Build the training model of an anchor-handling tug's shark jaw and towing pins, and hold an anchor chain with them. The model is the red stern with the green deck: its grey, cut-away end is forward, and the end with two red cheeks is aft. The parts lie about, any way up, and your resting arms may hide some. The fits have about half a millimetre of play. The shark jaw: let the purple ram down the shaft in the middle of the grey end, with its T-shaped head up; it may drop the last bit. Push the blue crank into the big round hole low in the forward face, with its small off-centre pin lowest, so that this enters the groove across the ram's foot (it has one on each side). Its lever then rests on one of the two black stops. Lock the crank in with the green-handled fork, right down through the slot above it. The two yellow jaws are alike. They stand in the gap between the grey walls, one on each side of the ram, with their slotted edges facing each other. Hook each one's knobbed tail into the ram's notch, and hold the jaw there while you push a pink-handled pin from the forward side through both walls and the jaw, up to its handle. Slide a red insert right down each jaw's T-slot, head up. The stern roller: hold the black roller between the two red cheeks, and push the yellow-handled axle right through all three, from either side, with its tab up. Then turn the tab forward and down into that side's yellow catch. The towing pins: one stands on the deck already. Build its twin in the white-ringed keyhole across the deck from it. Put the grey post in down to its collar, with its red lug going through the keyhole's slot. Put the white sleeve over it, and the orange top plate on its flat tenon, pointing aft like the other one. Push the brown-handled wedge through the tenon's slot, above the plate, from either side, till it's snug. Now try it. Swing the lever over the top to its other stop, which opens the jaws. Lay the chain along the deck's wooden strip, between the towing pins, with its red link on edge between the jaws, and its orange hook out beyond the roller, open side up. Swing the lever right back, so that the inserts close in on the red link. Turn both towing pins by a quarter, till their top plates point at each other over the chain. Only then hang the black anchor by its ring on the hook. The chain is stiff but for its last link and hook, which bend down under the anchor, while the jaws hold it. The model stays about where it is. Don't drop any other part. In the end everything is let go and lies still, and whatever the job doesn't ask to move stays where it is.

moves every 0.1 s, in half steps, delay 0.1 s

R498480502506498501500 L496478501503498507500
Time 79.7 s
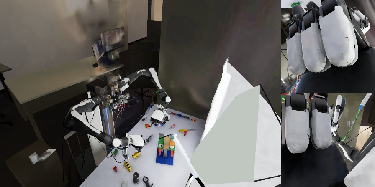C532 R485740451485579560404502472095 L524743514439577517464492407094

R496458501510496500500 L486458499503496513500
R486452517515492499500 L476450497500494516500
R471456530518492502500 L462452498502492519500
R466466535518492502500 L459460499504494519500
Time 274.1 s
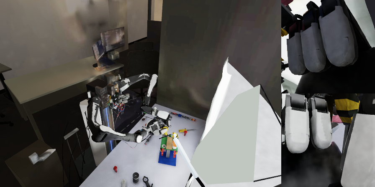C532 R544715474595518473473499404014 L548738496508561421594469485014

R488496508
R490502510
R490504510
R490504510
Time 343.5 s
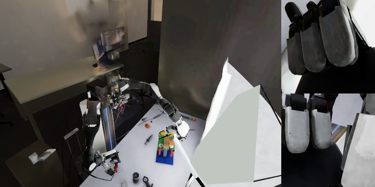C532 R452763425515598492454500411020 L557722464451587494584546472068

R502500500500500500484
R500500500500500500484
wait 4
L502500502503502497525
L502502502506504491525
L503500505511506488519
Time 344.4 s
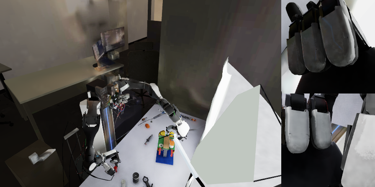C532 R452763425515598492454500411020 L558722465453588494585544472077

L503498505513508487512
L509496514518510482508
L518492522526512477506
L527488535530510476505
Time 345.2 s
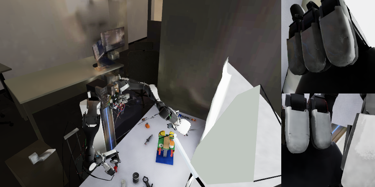C532 R452763425515598492454500411020 L566717475479594528592529472089

L529486543521502488500
L536480551528504486500
L526486539521502490500
L525484542523500491500
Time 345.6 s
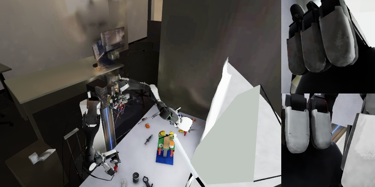C532 R452763425515598492454500411020 L573713483488589543593525474089

L532478552529502488500
L525482542523500491500
R502486502 L527480545522500493500
R501470504500498500490 L532472552529502490500
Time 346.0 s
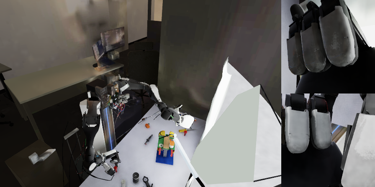C532 R452763425515598492454500411020 L578708492494581558594523477089

R502470502 L524480542523500491500
R522458511500494500490 L525476546524498491500
R540444523500492500490 L531466554533500491500
R559436529497492493490 L530464552531500490500
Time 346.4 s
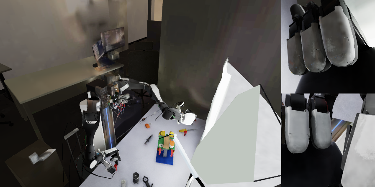C532 R454758427514599493457500410020 L583703500499569572595522480089

R564440526495494493490 L524470548526498491500
R561446528497494495490 L521470544526498493500
R541462517497496493490 L513484525515498495500
R543462518497496493490 L513484525515498495500
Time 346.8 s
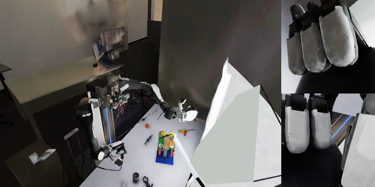C532 R464748433516599494460500408020 L588696509502555583597520484089

R546464524 L516474530522498495500
R565452533498496491490 L517468536526498493500
R547464519498496491490 L511482525515498497500
R546468522499496494490 L510482527515496497500
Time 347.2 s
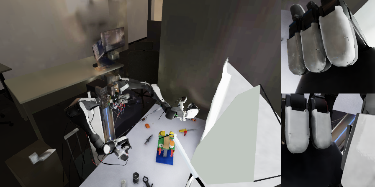C532 R472742438516598493462500407020 L591691513503543590597519487089

R551466530498496498490 L512472527521498496500
R568454537500494490490 L514468530526498493500
R551464528500496490490 L509482523515498495500
R548468525500496492490 L507480522515496497500
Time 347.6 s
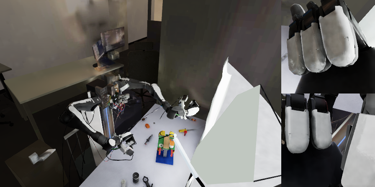C532 R481736442516598493464500407020 L593686518504531595598518491089

R552468534 L509470523521496496500
R567458541499494494490 L510466527526496495500
R548468533500494492490 L506482520515496495500
R550468532500494492490 L506480520515496495500
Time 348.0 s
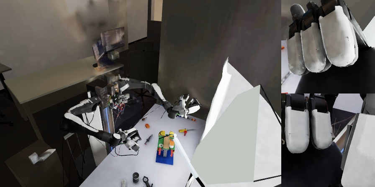C532 R489731447517598493465499406020 L594680521502517598598517494089

R552470532 L508470520523496497500
R568458535499494494490 L509464523526496495500
R571456540500492492490 L507466522524494495500
R571460540499492494490 L505466522526494495500
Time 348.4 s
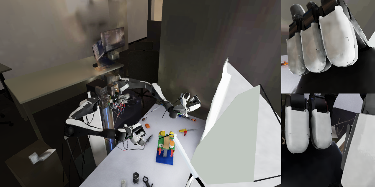C532 R498725452517598493467499406020 L596674525501503600599515499089

R569460542501492496490 L506466520526494495500
R547472531501494496490 L503480515515496497500
R547474531499494496490 L503478513515496495500
R552472534 L502470511521494496500
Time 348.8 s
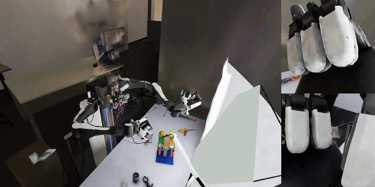C532 R509719458519598494470500405020 L597668528497488599599513504089

R565464541499494496490 L502466511526494495500
R546472533501494496490 L502480511515496497500
R544476532500494498490 L502480511515496497500
R552474532498494500490 L501472506521494496500
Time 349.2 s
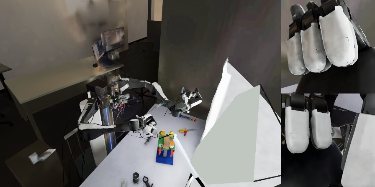C532 R517715464520598495472501404020 L597663529494477597599510508089

R565466539499492496490 L499466506524494493500
R544476532501494496490 L499480506515496495500
R544480532500494498490 L499480506515494497500
R553478536498494500490 L500474502521492496500
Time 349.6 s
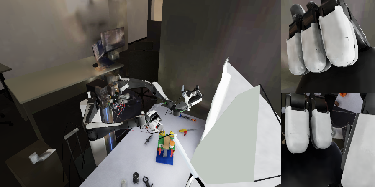C532 R527710469520598495475500403020 L597657529490463592599506513089

R567470541498494498490 L498468502526492495500
R567480548500490498490 L496462501530490494500
R567492548500486498490 L494458501535488491500
R544506532500490500490 L491456496537488490500
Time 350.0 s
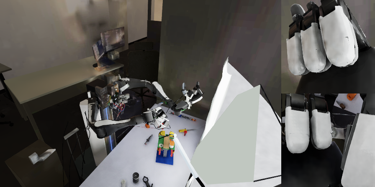C532 R538706474522597495479500402020 L597650529484447583598500519089

R520516519 L490458492537488492500
R506518501 L488458489535486491500
R505514489500502500490 L487460485535486489500
R503510486 L484464480535486489500
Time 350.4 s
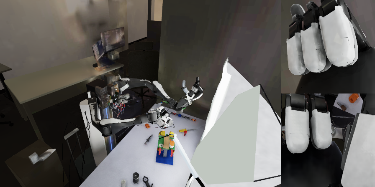C532 R542708478522597496482500402020 L595642526475430567596491526089

R501510488 L484468478535486489500
R500508492 L483470476534486487500
R501504496 L481472473534486487500
L478476471534484487500
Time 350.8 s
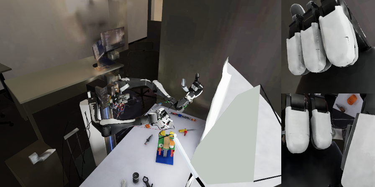C532 R543710476522597496481500402020 L591634520463418543592475531089

L478478471534484485500
L476482468532484485500
L475484464532484485500
L474488461532484483500
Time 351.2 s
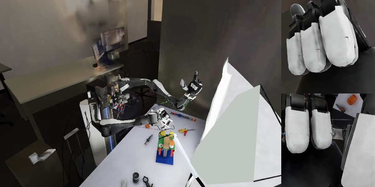C532 R543710476522597496481500402020 L586630513451415518584459534089

L471490463532486483500
L471494463531484482500
L471494463529484480500
L470498461529484480500
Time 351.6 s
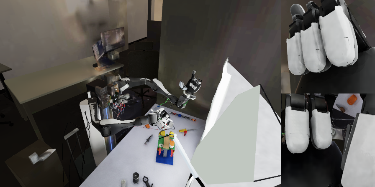C532 R543710476522597496481500402020 L581628505440420493574442533089

L468502460529484480500
L467506462527484477500
L467508462526484477500
L468512460526484477500
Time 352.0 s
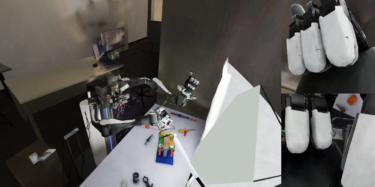C532 R543710476522597496481500402020 L575629496432433470561426528089

L468514460524486475500
L467516462524486473500
L469518463524484473500
L471522465522484472500
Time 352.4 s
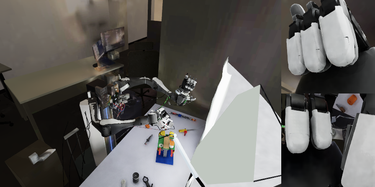C532 R543710476522597496481500402020 L568632488426453452544412519089

L474524468521484472500
L472526467521484472500
L474526468521484472500
L478528471519484469500
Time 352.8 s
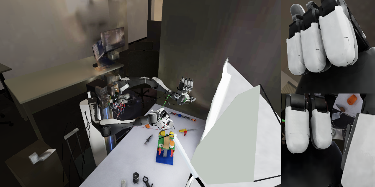C532 R543710476522597496481500402020 L563637481426476437523403510089

L479528473517486471500
L487518485510492482500
L490516488510492484500
L493518486510490482500
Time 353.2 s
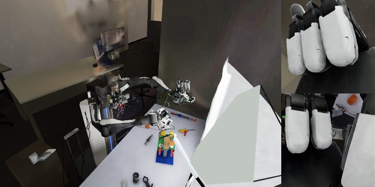C532 R543710476522597496481500402020 L560642476429495430506400501089

L491520486510492482500
L494512490505494487500
L495510493505496489500
L497510493505496489500
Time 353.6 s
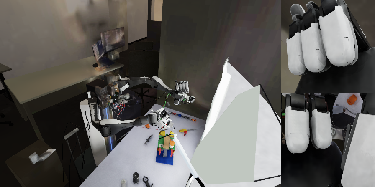C532 R543710476522597496481500402020 L559645474433506426496400496089

L496512491505494489500
L498512491505492489500
L496512491505494487500
L497508495504496491500
